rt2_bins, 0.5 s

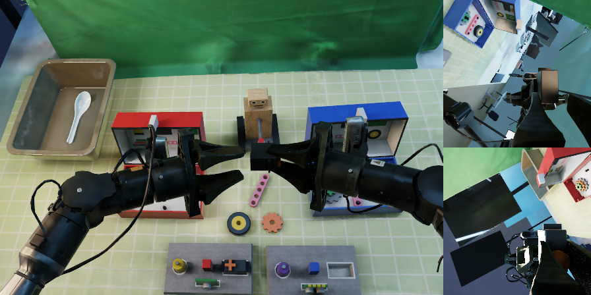R 274 -23 328, 36 90 -23, -50 -2 -86, 24. L 258 45 334, 37 -90 -23, 49 -1 87, 38. Camera -2 5 851, 49 10 -87, 5 -100 -8

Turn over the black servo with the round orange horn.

0 130 122 136 95 68 145 255 116 130 94 178 87 94 171
